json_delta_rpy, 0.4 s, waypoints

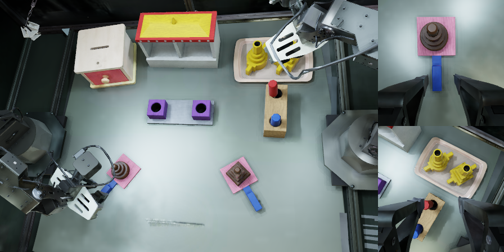R 168 -269 223, 38 21 -90, 46 -89 -1, 44. L -136 207 54, 26 -22 -94, -60 -80 2, 37. Camera -241 -192 854, 33 20 -92, 7 -98 -18

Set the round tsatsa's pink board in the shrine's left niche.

{"right": {"position": {"x": -3.1, "y": 2.5, "z": -1.1}, "rotation": {"roll": -0.4, "pitch": 0.3, "yaw": 1.4}, "grip": 0.69}, "left": {"position": {"x": 5.4, "y": 4.8, "z": -2.7}, "rotation": {"roll": 0.5, "pitch": -0.6, "yaw": 0.1}, "grip": 0.57}}
